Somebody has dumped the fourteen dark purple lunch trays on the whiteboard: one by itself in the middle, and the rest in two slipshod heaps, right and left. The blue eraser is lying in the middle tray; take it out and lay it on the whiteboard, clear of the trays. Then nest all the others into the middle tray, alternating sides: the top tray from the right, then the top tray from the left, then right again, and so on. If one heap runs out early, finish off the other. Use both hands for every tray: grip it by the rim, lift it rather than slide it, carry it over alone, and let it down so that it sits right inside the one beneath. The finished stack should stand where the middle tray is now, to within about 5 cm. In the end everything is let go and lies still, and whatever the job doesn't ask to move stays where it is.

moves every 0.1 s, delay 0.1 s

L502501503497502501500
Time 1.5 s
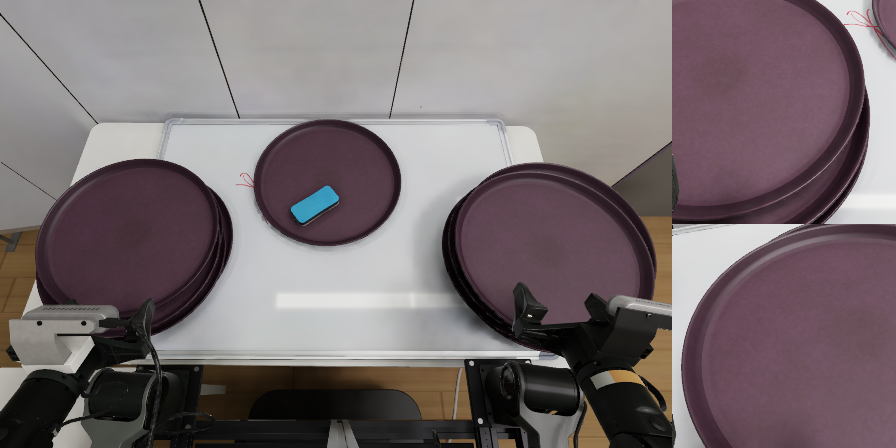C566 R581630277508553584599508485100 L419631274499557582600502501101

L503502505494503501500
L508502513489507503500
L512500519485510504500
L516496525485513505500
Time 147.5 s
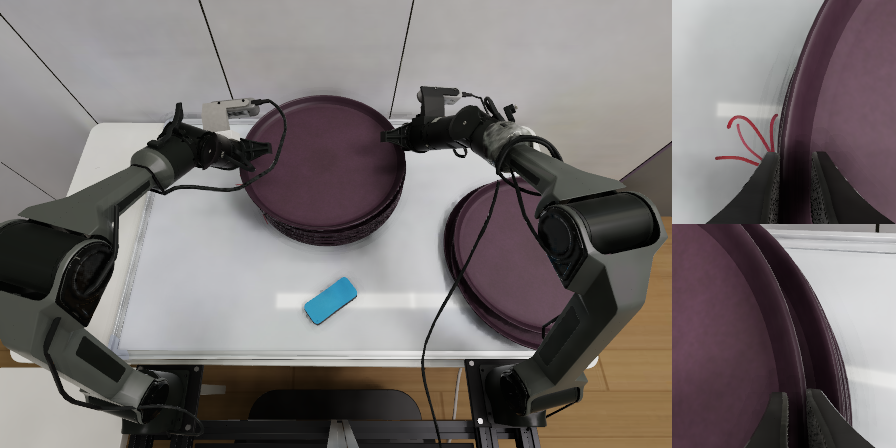C566 R536661370462577552592530524007 L453661359511586550599485504012

R501513507 L503511510504500500490
R498505506 L501504508505500500490
R497499506 L500498507505500500490
R497496505 L500496506504500500490
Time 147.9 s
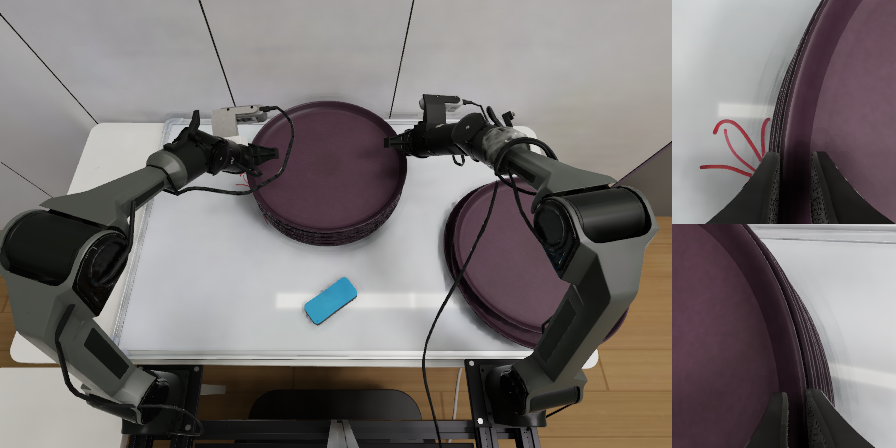C566 R538666371461576552592531524007 L454665360510586550599486504012

R497496504 L500495505504501500490
R497496504 L500495505503501499490
R497496504 L500495505503500499490
R498496503 L499495505503500500490
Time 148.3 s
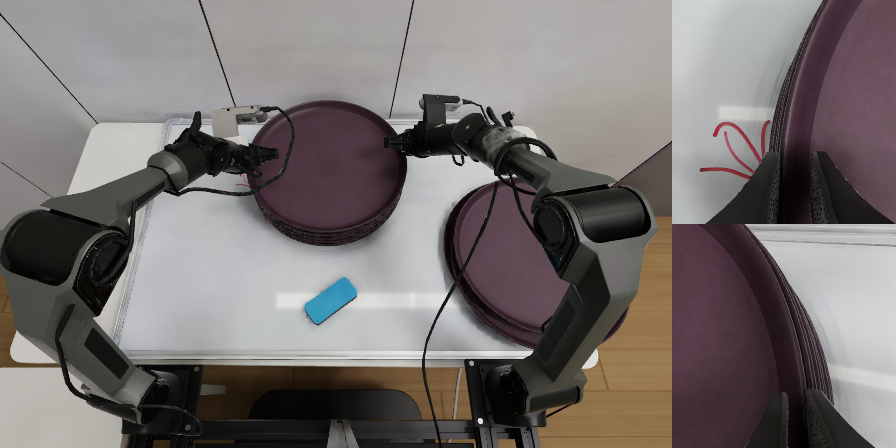C566 R538666371461576552592531524007 L454665361510585551599486504012

R499497503 L500495504
R499497503 L500496503
R499497502 L500497502
R500497502 L500498501
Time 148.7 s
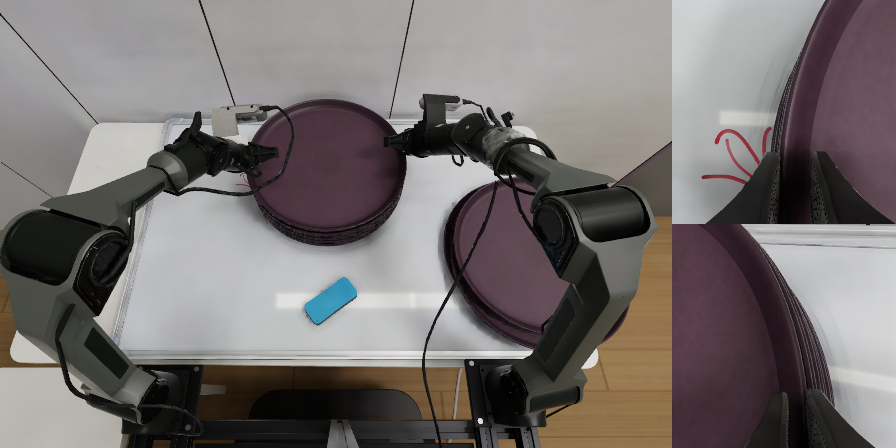C566 R537666372461575553592531524007 L454665362510585552599487503012

R500498502 L500498501
R500498501
hold
hold
R500499501500500500520 L500499500500500499520
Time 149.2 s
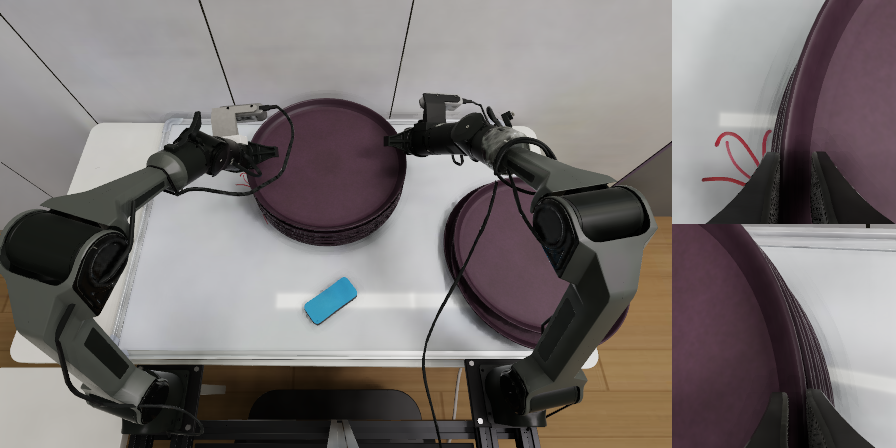C566 R537666372461575553592531524007 L454665362510584553599486503012

R500499500500500500520 L500499500500500499520
R500499500500499500513 L500499499500500500514
R500503497 L500502498
R500503497499498498500 L499503498
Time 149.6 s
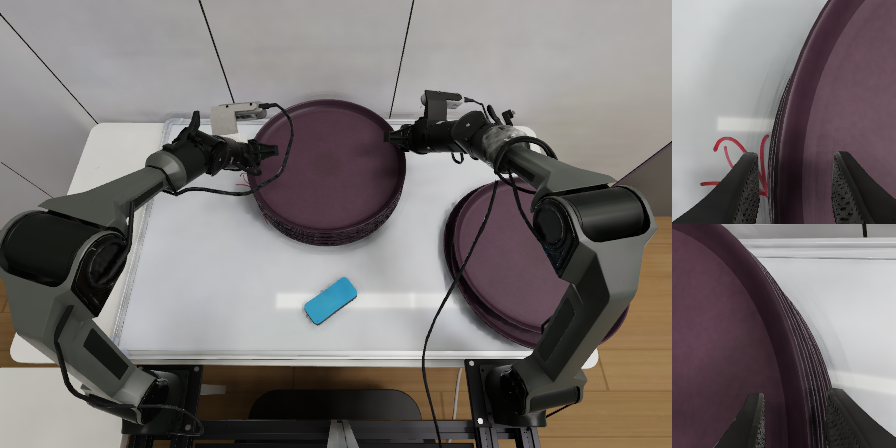C566 R537665373461574554592533521025 L454664362511583554599486503030

R500503497 L500503498
R500503497 L500503498
R499502497 L500503498
R499502498 L500503498
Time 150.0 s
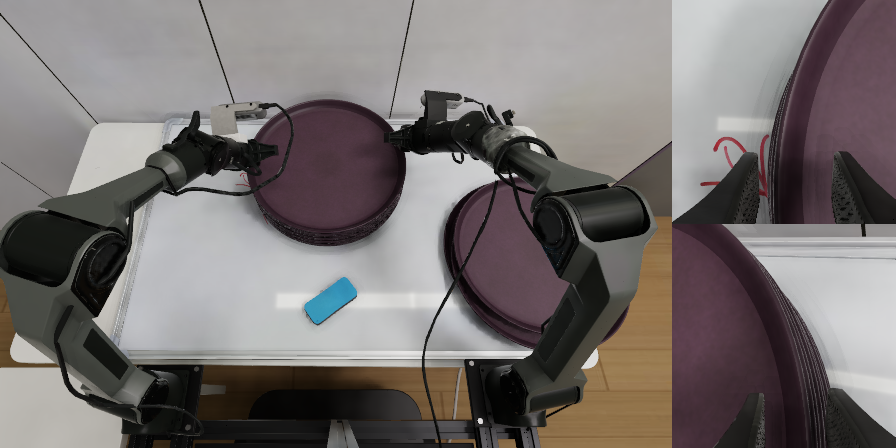C566 R538665373461574554592532522025 L454664362511583554599486503030

R499502498 L500502498
R499501498 L500502498
L500502498
L500502499
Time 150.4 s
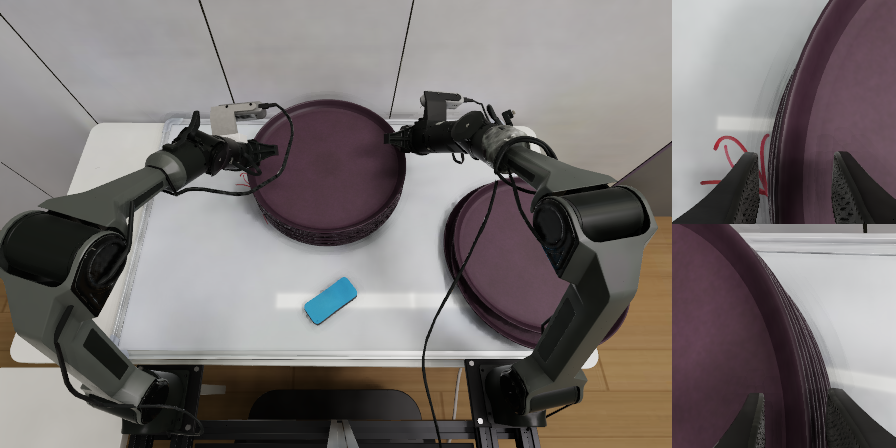C566 R538665373461575553592532522025 L454664362510584554599486503030

hold
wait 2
R501492498 L500493498
R503483495 L499484496
R510476490 L506476492
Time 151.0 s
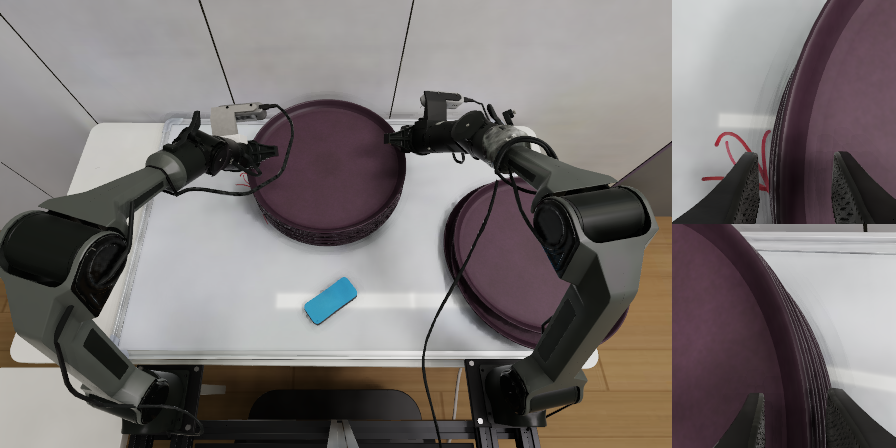C566 R538664372461575553592532522025 L454664361510584553599486503030

R518474487 L514469490
R535482478 L534473486502501497500
R553491471499502498500 L549480482501502496500
R564499466498503497500 L562488479502502495500
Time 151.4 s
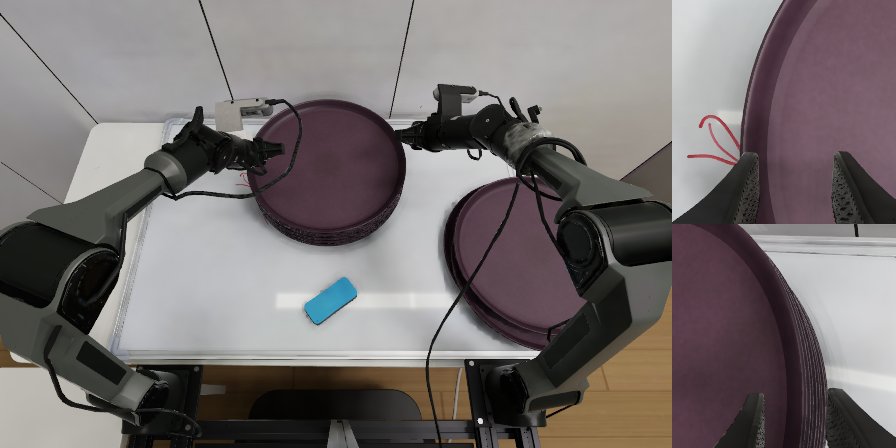C566 R544656366461575553592532523025 L461657357511584552599486502030

R568502463498504497500 L568492478502503494500
R569502462498505497500 L570493479502503492494
R569502462498506497500 L570495480502504491494
R569502462497506496500 L570497479502505491500
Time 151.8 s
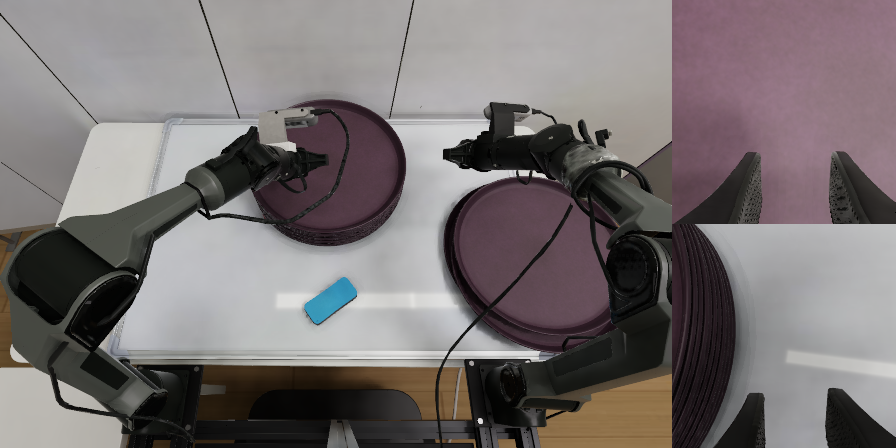C566 R566656354466578553594528518025 L484654349519582553598479497026

R568502462497506496500 L571498479502505490500
R568502461497507496500 L573497480503506489500
R568503459497506495500 L575495480503506488500
R569503459496506494500 L575495480503507488500
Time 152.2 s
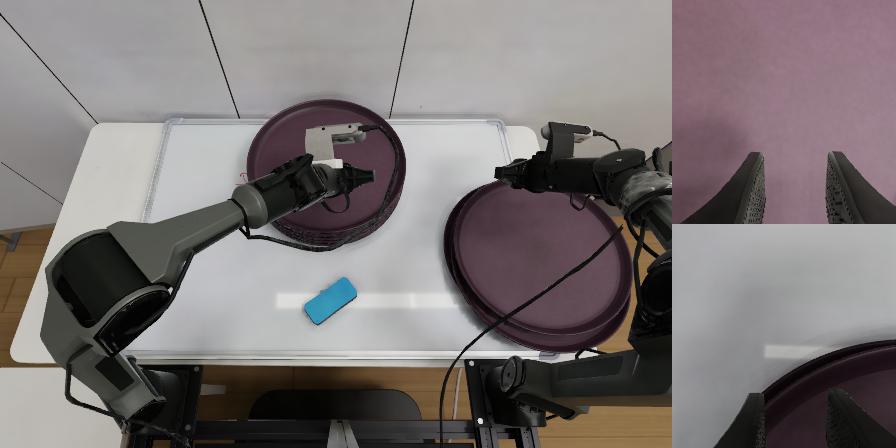C566 R593655341476581554597524507025 L510655341531579553595470490025

R569503459496506494500 L575495479503507488500
R568503459496506495500 L575494479503507488500
R568502459497505495500 L574494479503506488500
R568500460497505495500 L574495479502506489500
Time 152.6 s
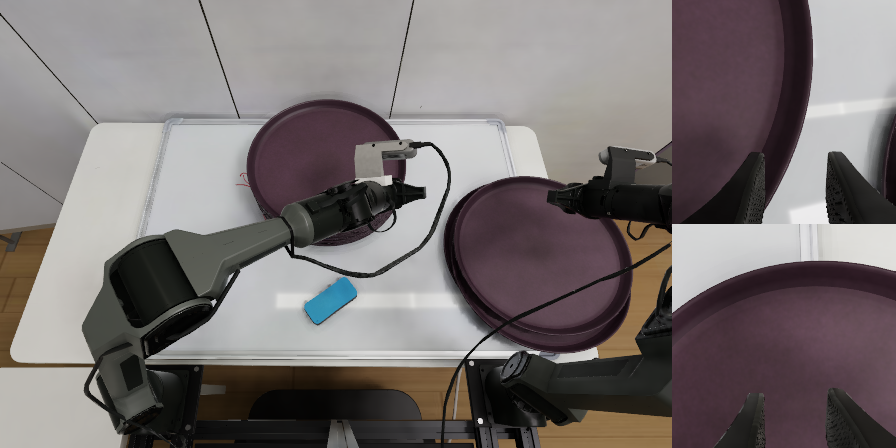C566 R616656327485584552598518498025 L534655333543574552590460482025

R569501461497504496500 L574496478502505490500
R566507462497503497500 L568505479502505492500
R562511463498502498500 L561514481501503494500
R551520469498501499500 L542528488501502497500
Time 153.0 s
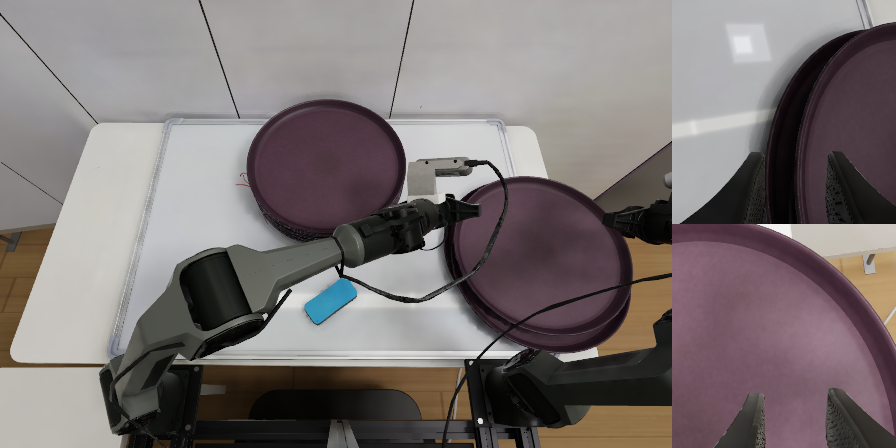C566 R636656316491586551599514493025 L556656327553568551584452476025

R541528475 L526537494500501498500
R525530485499500500500 L511534499
R514529492 L507526502
R509518498 L505512502
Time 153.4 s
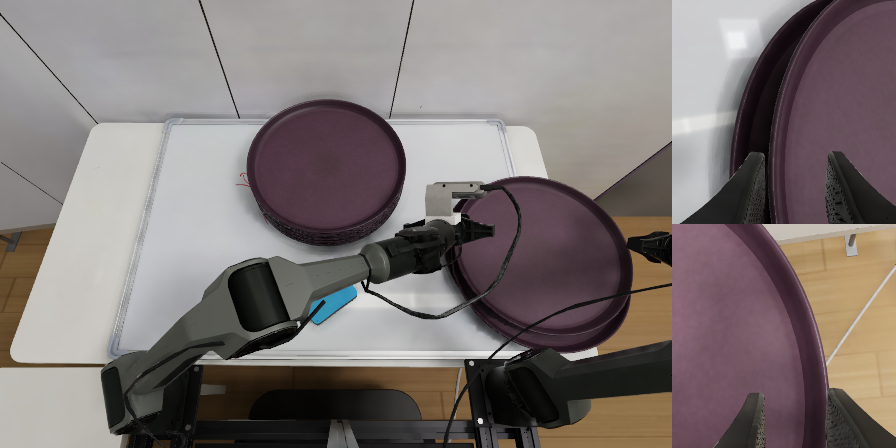C566 R647664309491587549599514493025 L564668324554568550584451476025

R506511499 L504504501
R504506499 L502501500
R503505499
R503505499
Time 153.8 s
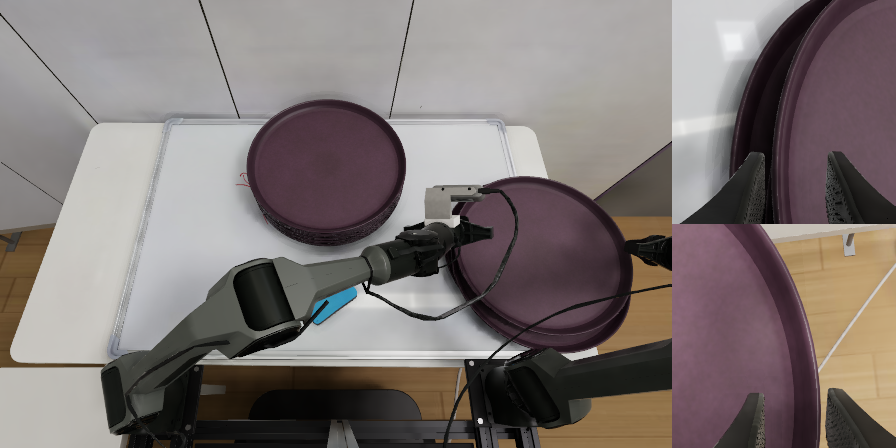C566 R648666309492587549599513494025 L564670324554567551583451476025

R503504499
R502504499
R501502499
hold
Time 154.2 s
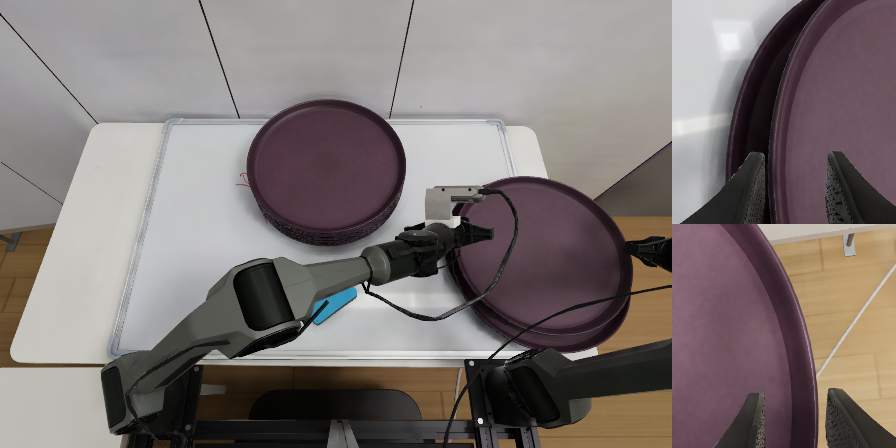C566 R649667308492587549599514493025 L565670324555567550583450475025

hold
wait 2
R501506502 L502505503
R501510503 L504509504
R501512504 L505511505
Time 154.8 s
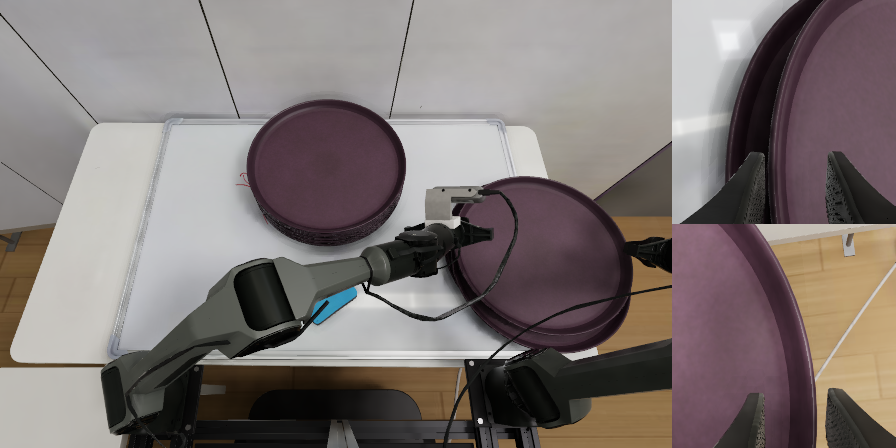C566 R649668308492586550599514492025 L565671324555567550583450475025

R500509504 L505508504
R499508504 L505505504
R499507504 L505503504
R499508504 L506503504
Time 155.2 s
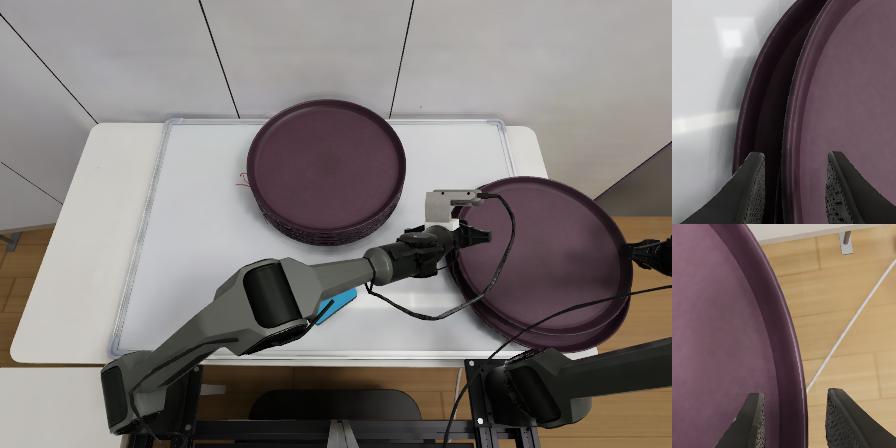C566 R650671309493587550599514491025 L566675324555567549583451475025

R498508505 L505504504
R498507505 L505505503
R497505505 L504502502
R497502504 L503499502
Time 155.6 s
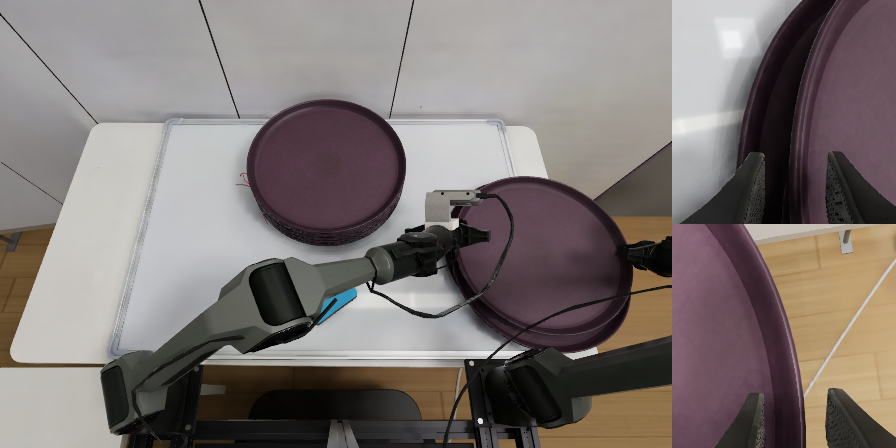C566 R650674309493587550599514491025 L566678326555567550583451475025

R497500504501499500493 L503497501501499499490
R497500503501498500493 L503496501501500499490
R497500503 L503497501501500499495
R497500502 L503498500
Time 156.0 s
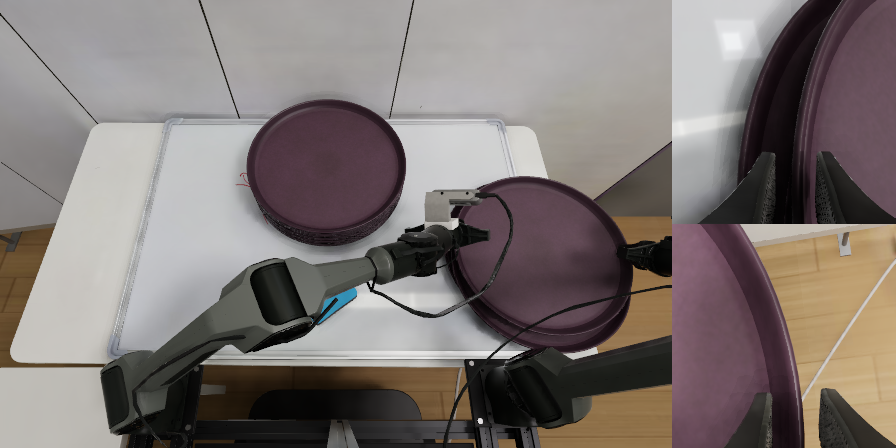C566 R650674309493586550599513491019 L567678326555567550583450475015

R498500502 L502498500
R498500502
R499500501500500500481 L501499499500500500486
R499500501500500500481 L501500499500500500486
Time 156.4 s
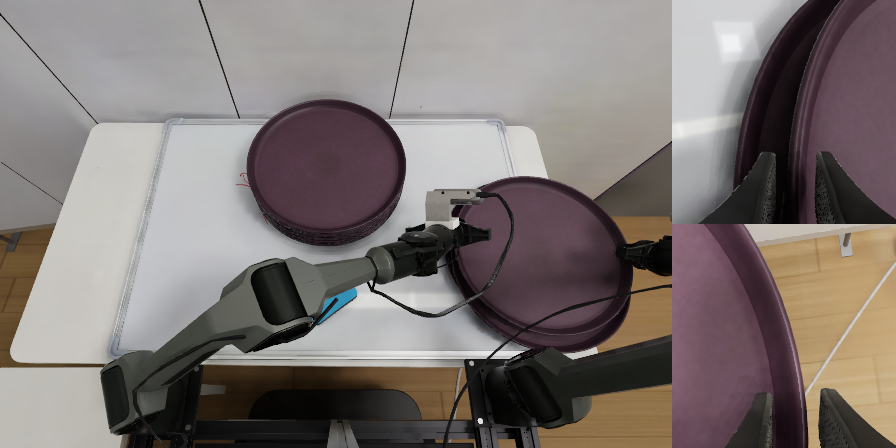C566 R650674310492586550599513492015 L567677326555566551583450475010

R501500500500500500490
R500500500500501500490
R501500500500501499490
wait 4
R499492500 L500493499
R500484500 L500485499
R499472500500500501490 L499469499
R500461500500500502490 L499454500501500502496
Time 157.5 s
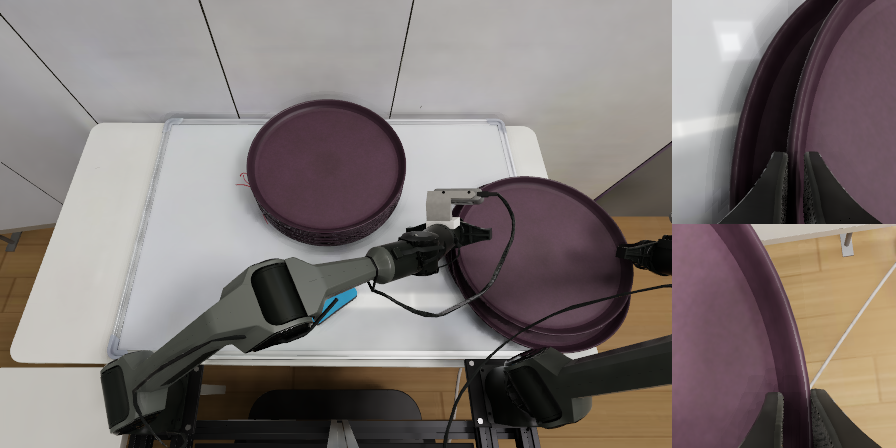C566 R650673309493587549599513492011 L567676326555567550583450475005

R499453501501500503490 L498442501502500503496
R497451501502501504490 L497438501502501503496
R489459503501501504490 L488449504
R481467505501501503490 L481459507501502501496
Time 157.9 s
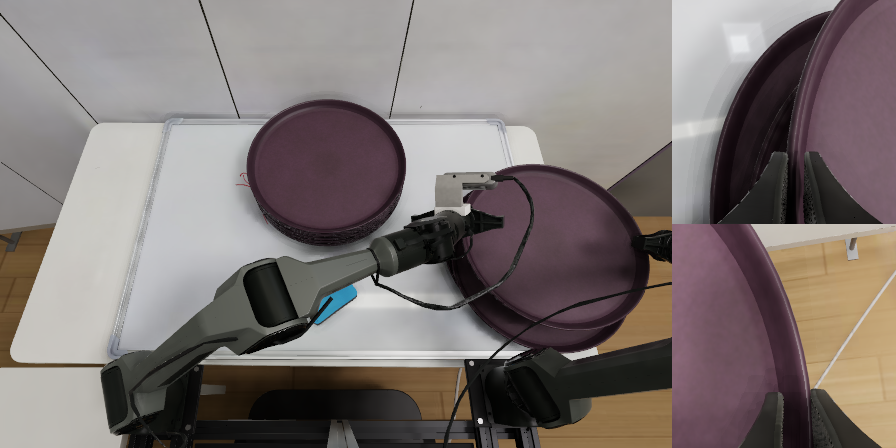C566 R649663310490586550598516492011 L567663327552569551585454475006

R467476512501502501490 L467472516
R455483517501503501490 L456479524502503500496
R446488521501504500490 L447486531502504499496
R440490523502505500490 L443489535502505498496
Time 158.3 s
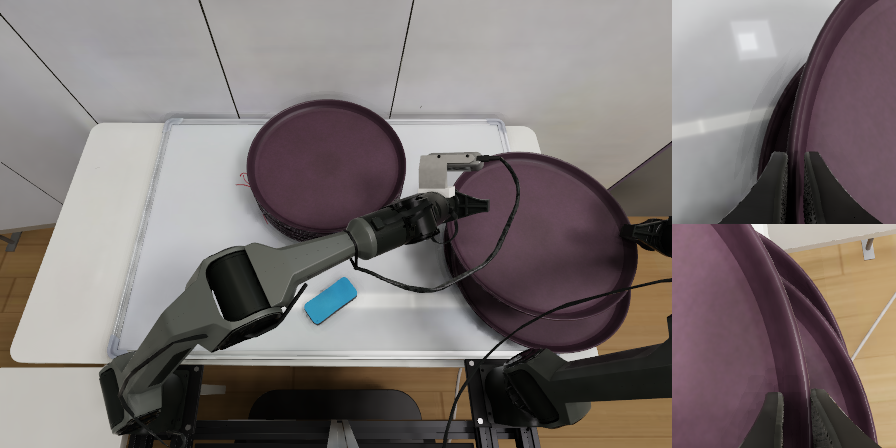C566 R637657313489586549598518490011 L555656332551570549586456474006

R444491522502506500490 L446490534503506498496
R449491521503506500490 L451489533503506498496
R456490518503505499490 L457489529503505497496
R460491516502505499490 L462489527503505497496
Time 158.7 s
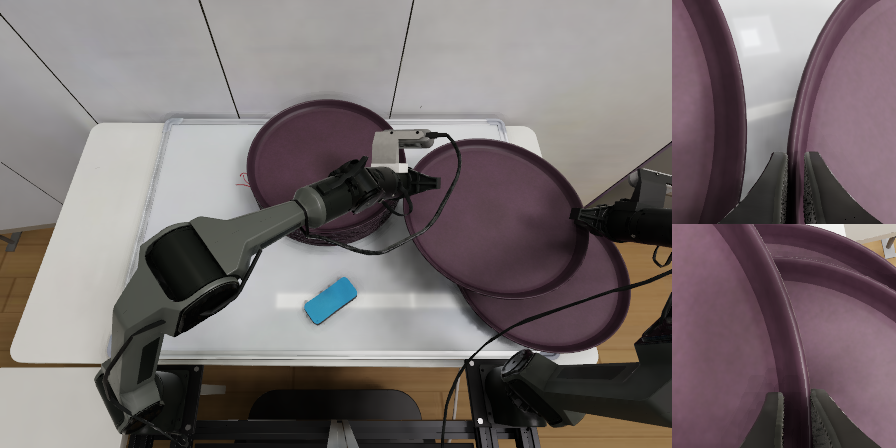C566 R618657320491586550597519486010 L537656343553571546585456470006

R463490515502505499491 L464489524503504497496
R465491515502506499491 L465489524504504498496
R463490516503506499491 L464488525504504498496
R461490517503507499491 L462488526504504498496
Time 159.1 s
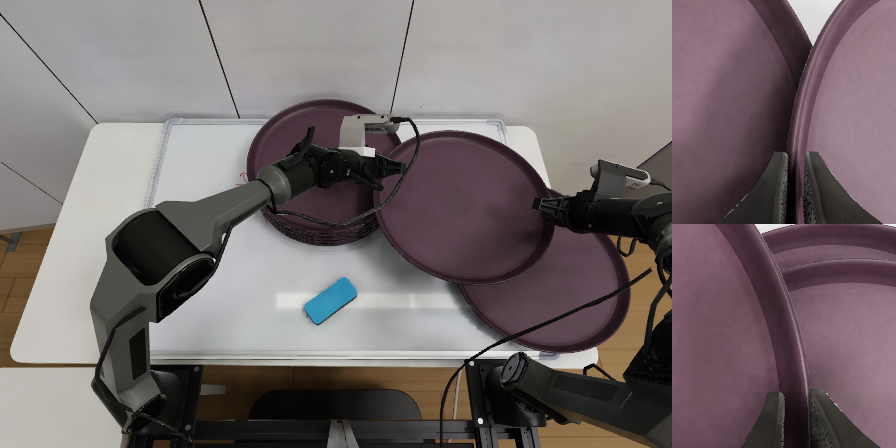C566 R603657324493587550597518482010 L523657351556571543583455466006

R461490517503506500491 L461488525504505498496
R462490517503506500491 L462488524503504498496
R464490517503506500491 L464487523503504499496
R466490517504506500491 L466487522503504499496
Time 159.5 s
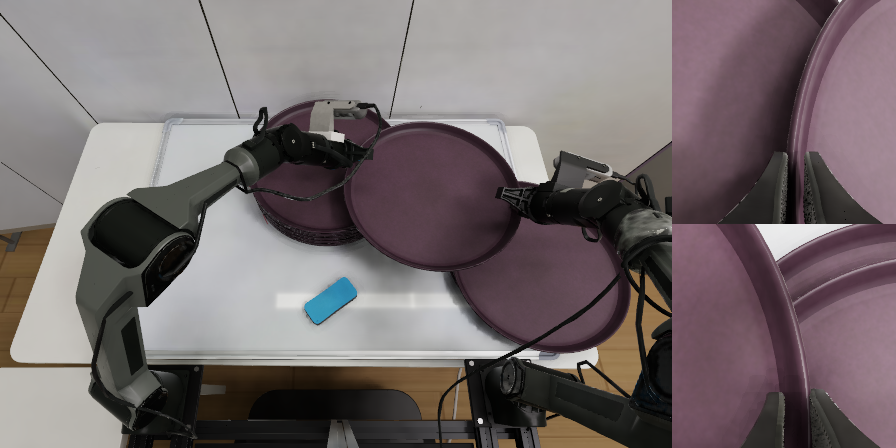C566 R587657328495587549595519477010 L508657359558571539581455462006

R467490518504506500491 L468486522504504498496
R468489519504506499491 L468486523504504498496
R466490521504505499491 L466487523504504498496
R464490522504505500491 L464487524503503498496
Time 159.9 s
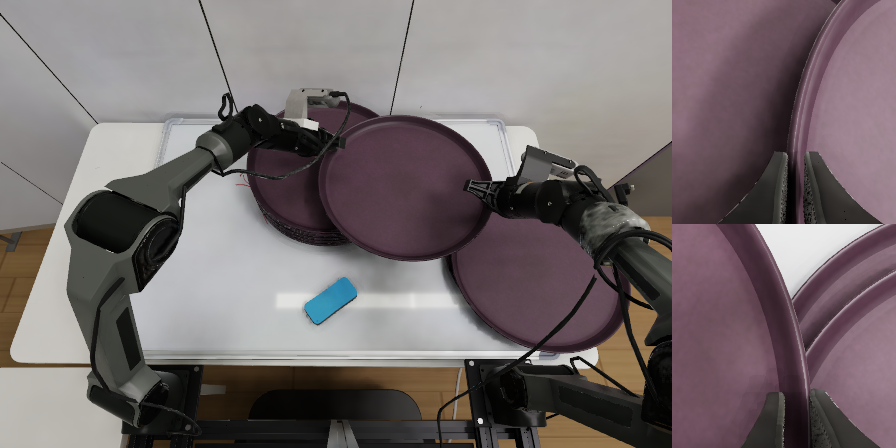C566 R575656331497587550595518473010 L498657365560571537579455459006

R458490525504505500491 L459487527503503499496
R453490526503505500491 L454487528503504499496
R446490528503505500491 L447488530503503499496
R443490529502505500491 L442489530502503498496
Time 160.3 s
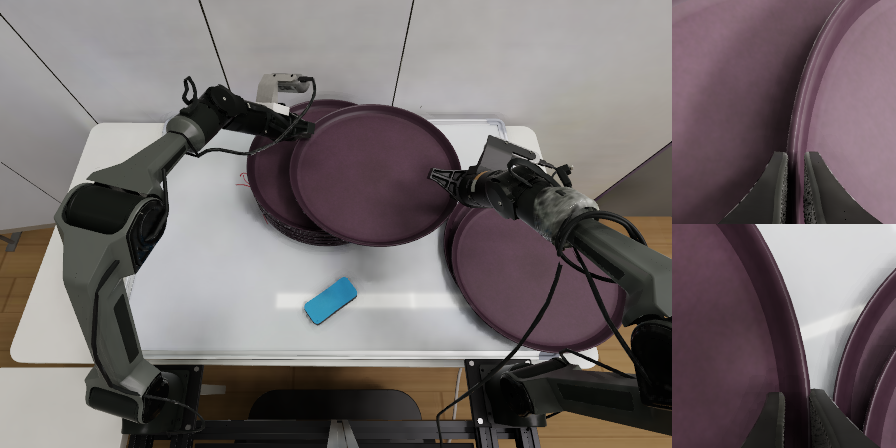C566 R559656337499586551593519470010 L484656374561571536578456455006

R447493529502505500491 L445492528502503498496
R452496527502504499491 L450494524502502498496
R468504521502504499491 L465502517502501498496
R482511516502503499491 L478508511
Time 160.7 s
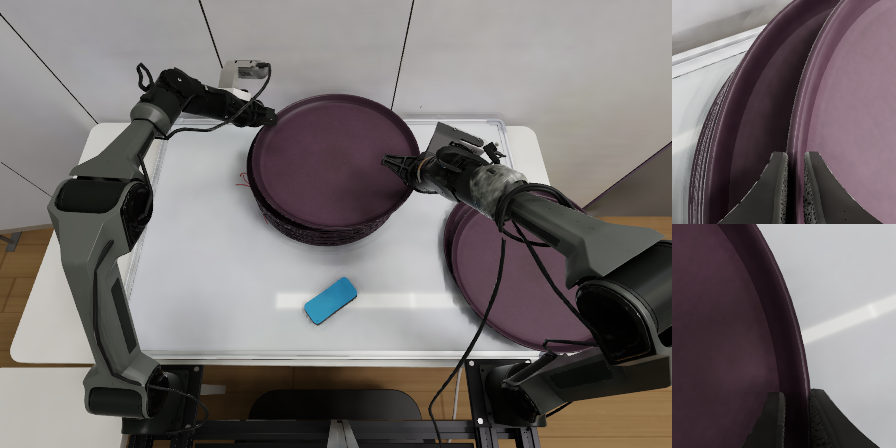C566 R540658344499586551593519468010 L465658383562571534577455454006

R495513512502503499491 L491510506
R501513510502502499491 L498509504503500498496
R504505510503502499491 L501501503503500498496
R505500508503502499491 L502495502503500499496
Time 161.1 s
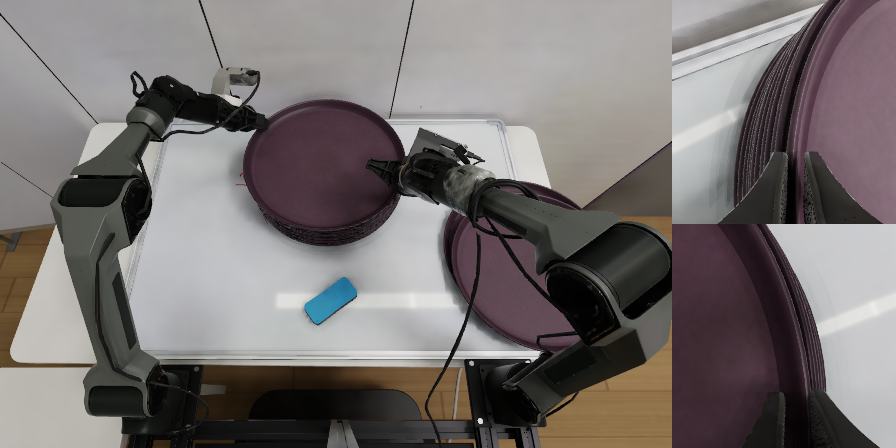C566 R535663346500586550593519468009 L461664385562571534576455453006

R506497507502502499491 L502494501
R506496506502502499491 L502494500
R506496506 L503494500
R506496506501502499491 L503494500
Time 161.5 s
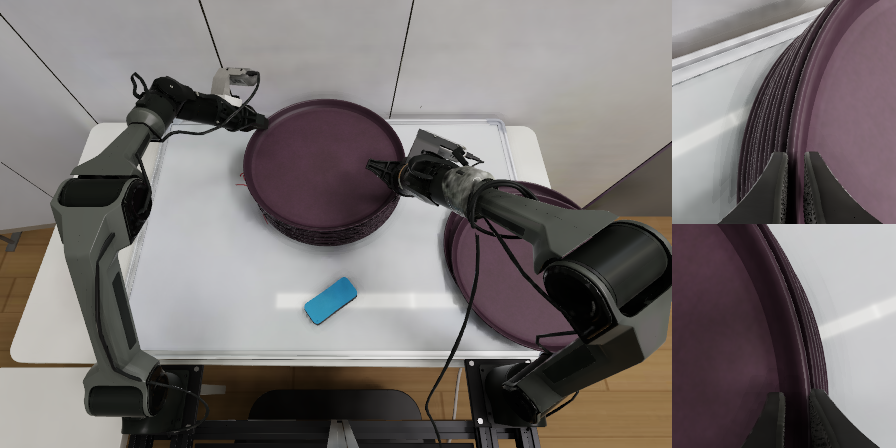C566 R535664346500586551593519468009 L461664385562570535576456453006

R505496506 L502494499
R505497505 L502495499
R503497504 L502495499
R503497503 L502495500
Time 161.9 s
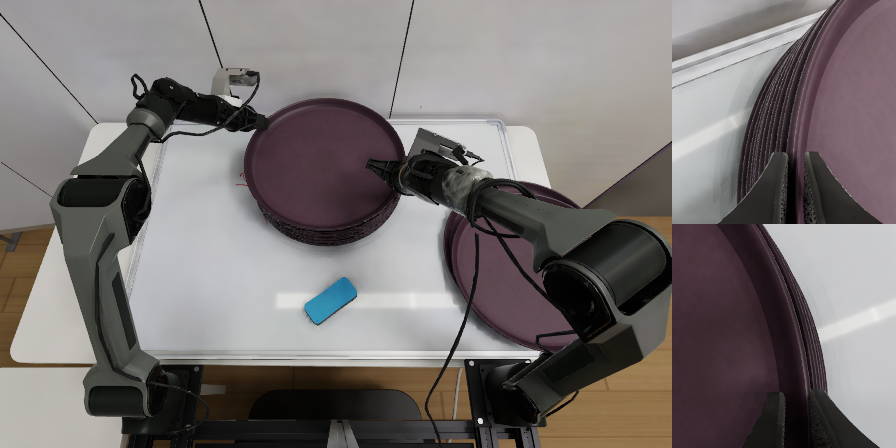C566 R535664347500585552593519468009 L461664385562570536576455453006

R502497502 L502496500
R502498502 L501497500
R502499501 L501498499
L501498499
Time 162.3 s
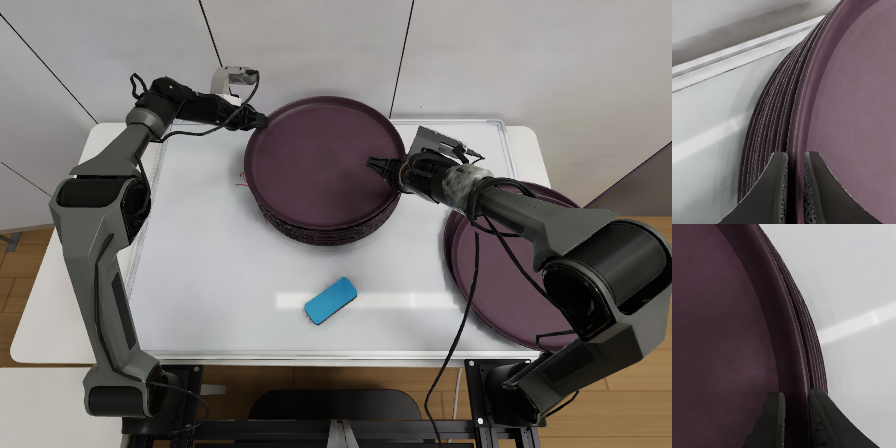C566 R536663348500585553593519469010 L460663386562569537577456453006

hold
hold
hold
R500501499500501500520 L501500499500501500520
R500500499500501500520 L500500499500501500520
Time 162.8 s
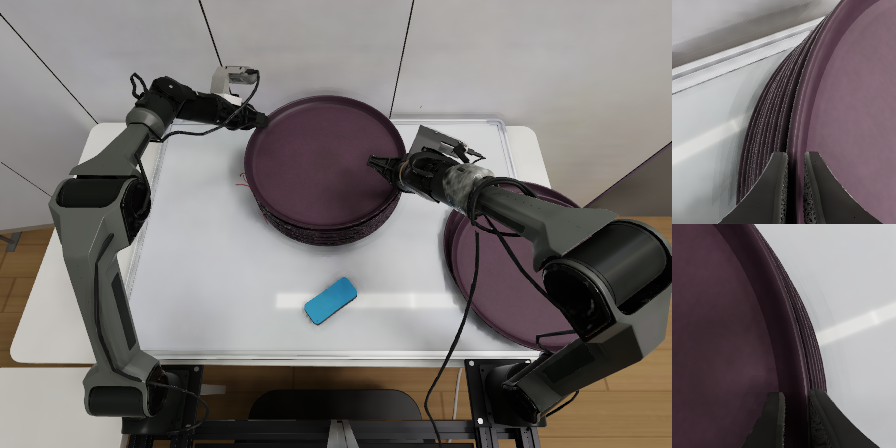C566 R536663348501585552592519467012 L461663386562569537576456453008

R499501499500499499514 L500500499500501500513
R496502498500494497500 L496505501
R495502498500494497500 L494507503
R495502498500495498500 L495506503
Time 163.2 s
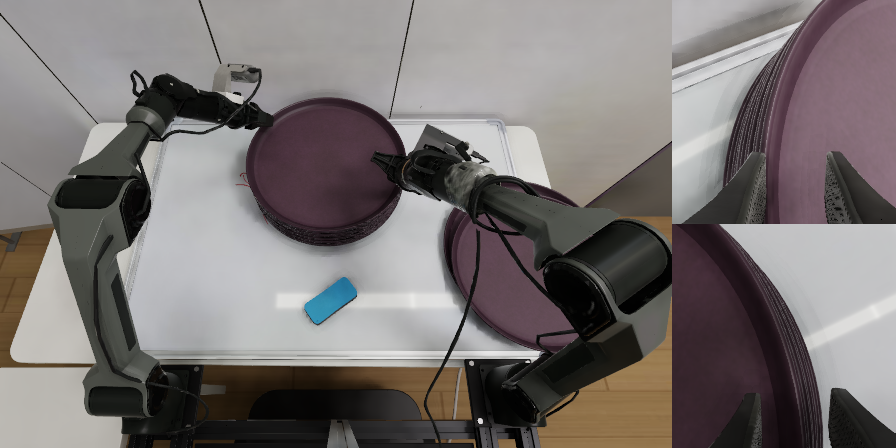C566 R538663348503585552590520462028 L462661385563569536575456451024

R497501498500496499500 L496506502
R497502498 L497506502
R497501499 L497504501
R497501499 L498502501
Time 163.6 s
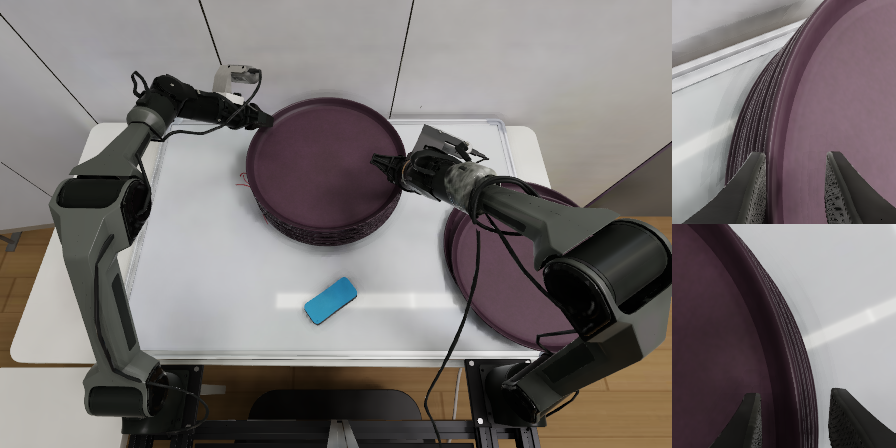C566 R538663348503585552592518465028 L462662385563569535575456451024

R498500499
hold
hold
hold
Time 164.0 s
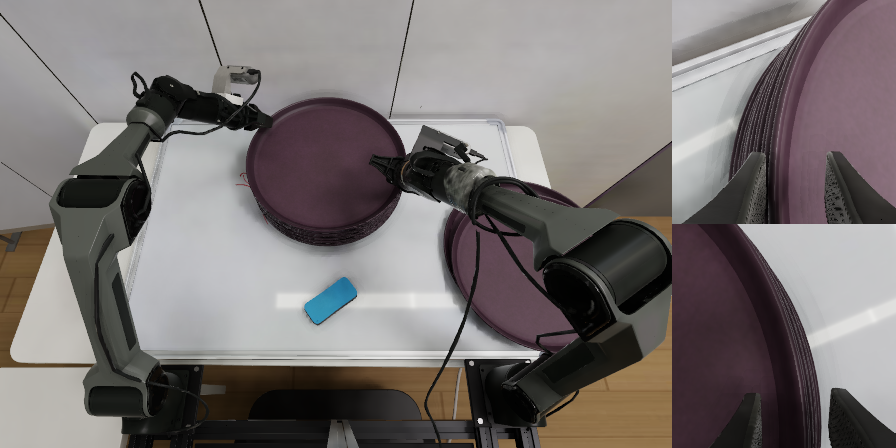C566 R537663348502585552592519466028 L462662385563569535575456452024

hold
R500491498 L498491498
R500482496 L495482497
R506476492 L500475492
R513472489 L505469486
R531478482 L524475476500499500500
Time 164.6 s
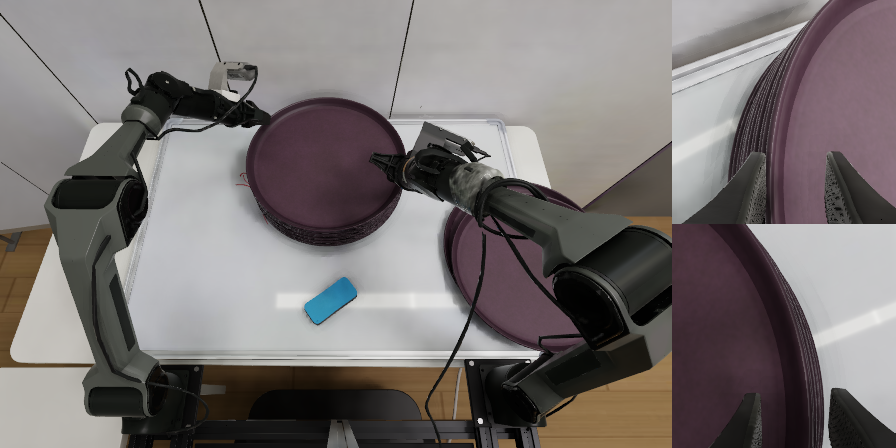C566 R537658347500585553592520467028 L461658385563569536576456452024

R547486476 L543485466
R563496472498500498500 L561495460498499500500
R569499472 L568497459499497500500
R568499474500497499500 L567497461500495499500
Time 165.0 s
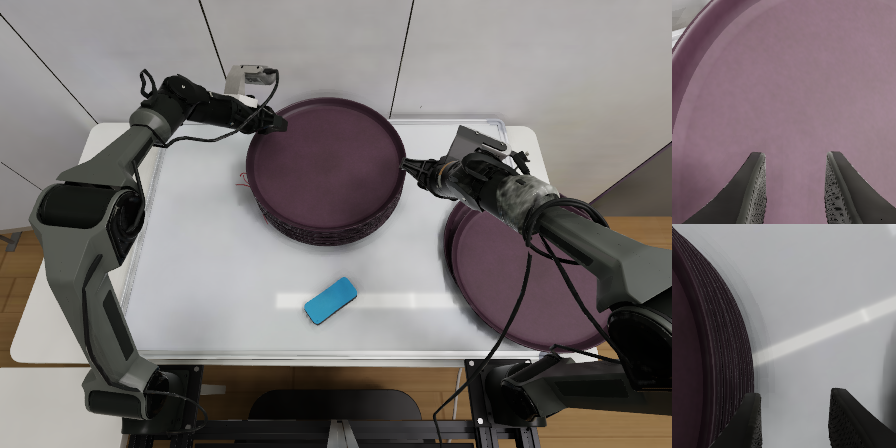C566 R552654338502586552593518467028 L475654373563570535576455452024

R565499475500497499500 L564496463500495499500
R558499477500496499500 L557495467500494499500
R554499479500496498500 L552496470500494499500
R550498480500496499500 L547496472501494500500
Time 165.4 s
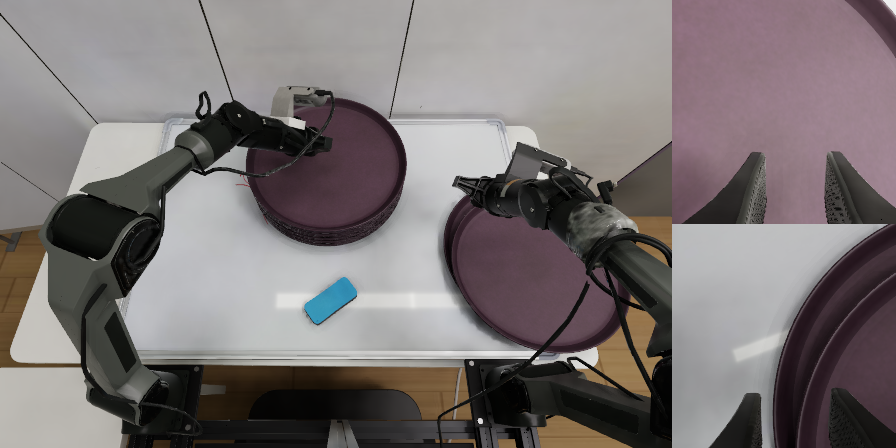C566 R574654329501587550594517470028 L497653361562570536577454456024

R549498480500496499500 L545497473501495500500
R549499479499496499500 L547496472501495500500
R550500476498496499500 L548496471501495500500
R549501475497496499500 L549495471501495499500
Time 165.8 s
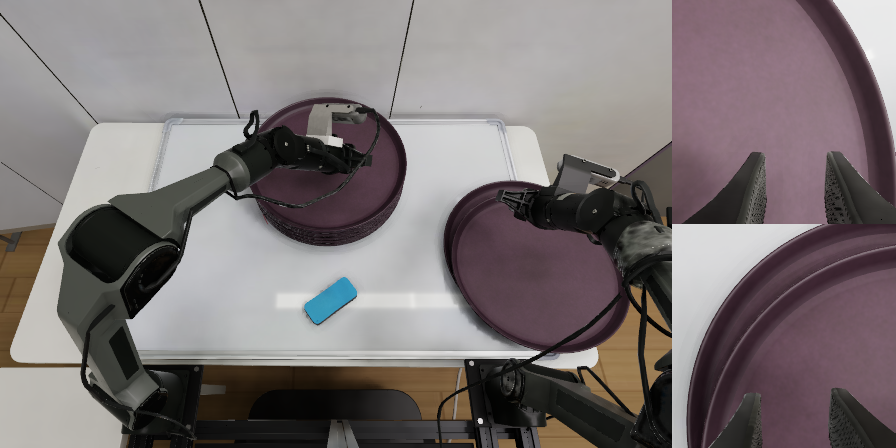C566 R594653322501587550595514474028 L515654349560571538580454460024

R548501475498495500500 L549493472502495499500
R547500476498495500500 L550493473502495498500
R547499479498495500500 L551495473501495498500
R552499477498495500500 L556496469501496499500
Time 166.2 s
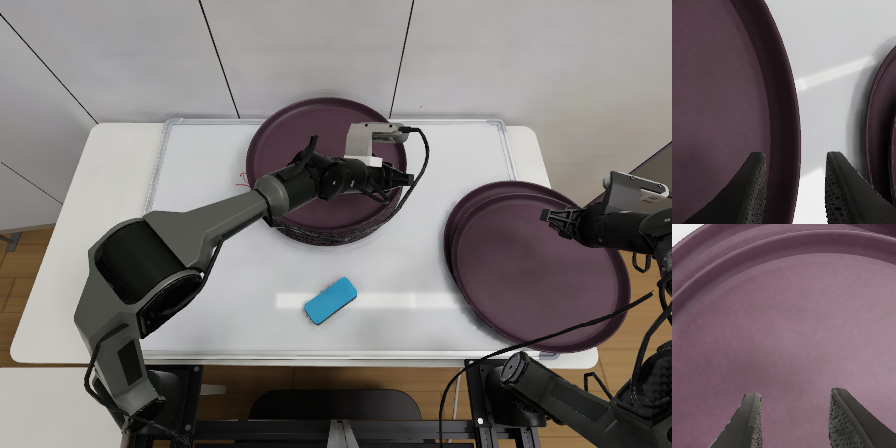C566 R609654315500588548597513477028 L530653340558571541581455464024

R557499475498495501500 L561496465501496499500
R562500472499495501500 L563501461500496500500
R563501472499495501500 L564506459499496500500
R556508474499496501500 L553519466499497500500
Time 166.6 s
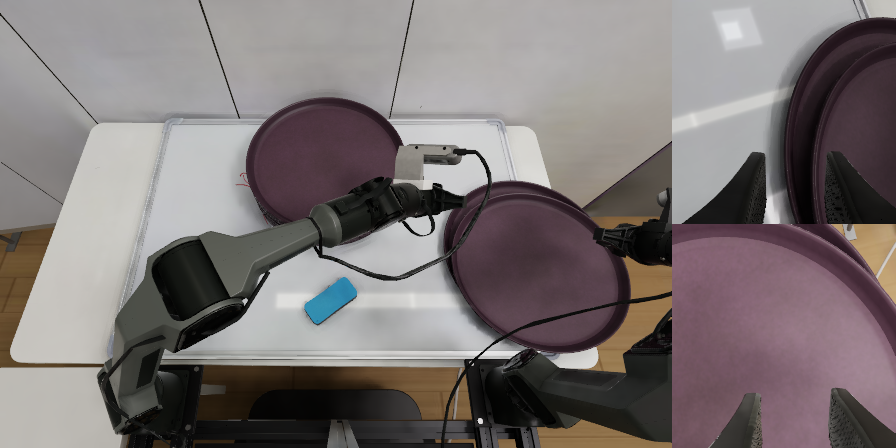C566 R630654306499589546598510481028 L551652329557570543582454467024

R548515478500497501500 L541530473
R533527485500498502500 L523542486500498501500
R523536490 L511548495
R513534496 L505540500
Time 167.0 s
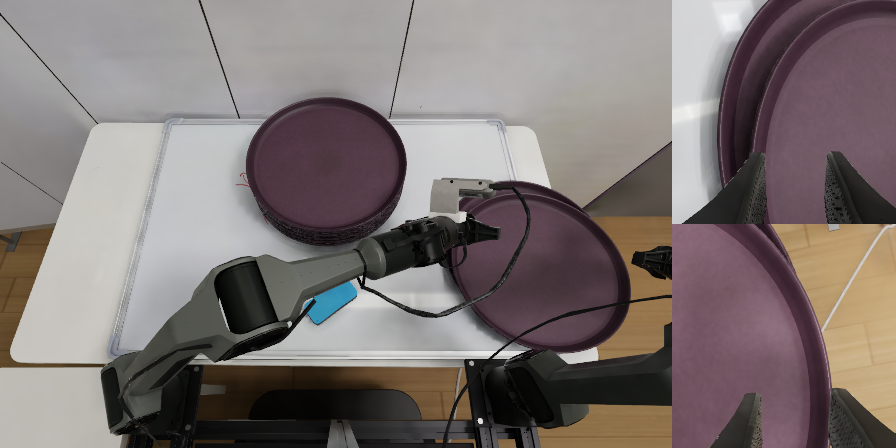C566 R645662299496590544598512485028 L563666320554572544584455471024

R508529499 L504531499
R504517500 L504516498
R502508500 L504505498
R501503499 L504499498
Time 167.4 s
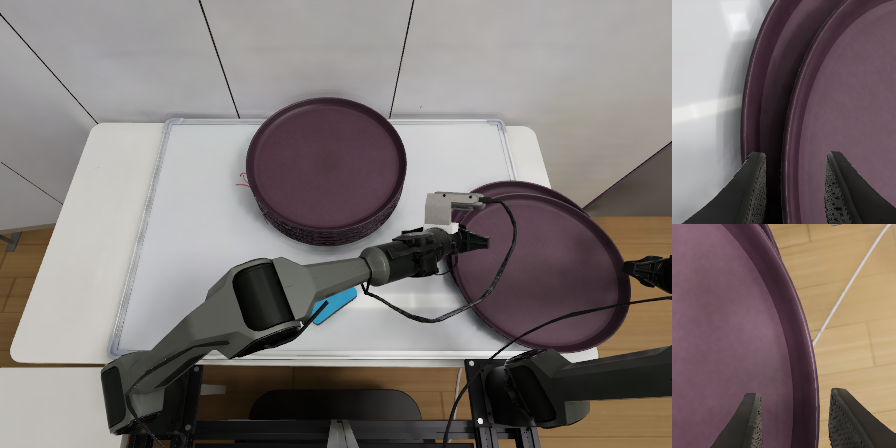C566 R647669298496590544598511486028 L563674320553572545585455471024

R501502499 L503498497
L503499497
L503499497
L502499497
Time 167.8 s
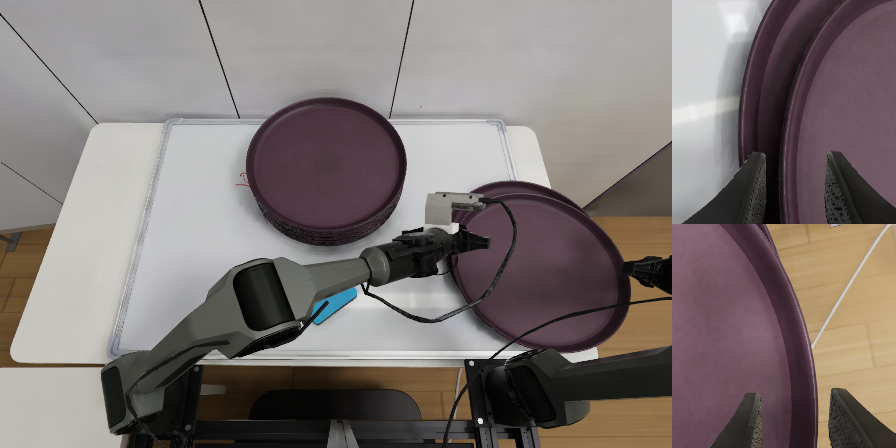C566 R647669298496589545598511485028 L564674320554571545584454471024

L501500498
L501499498
hold
hold
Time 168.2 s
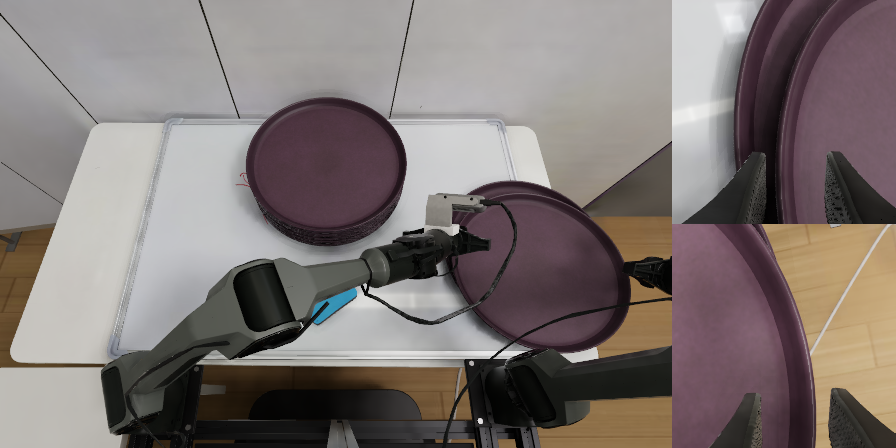C566 R647670298496589545598512484028 L564674320555571545584454470024

hold
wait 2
R501506501 L502504502
R501512502501499501500 L504509504
R501514503 L506511504501499500500
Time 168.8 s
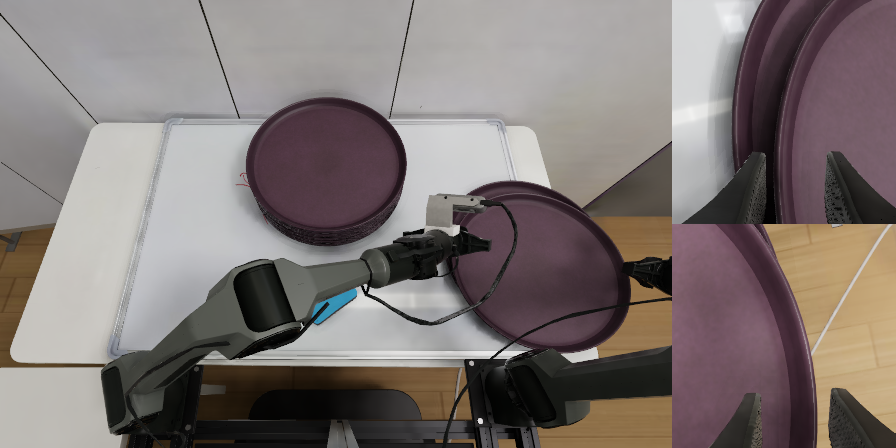C566 R647671298496589545598513485028 L564674320555571545584454469024

R502511503 L505511504
R501508502 L504509504
R501507502 L504508503
R500508502 L504508503
